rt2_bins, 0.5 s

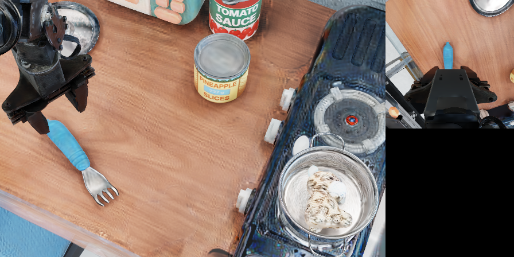R 248 110 79, -1 1 -100, 92 -40 -2, 35. Camera 22 -177 666, 41 22 -88, 47 -88 0

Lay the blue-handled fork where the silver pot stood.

0 129 129 128 128 127 128 75
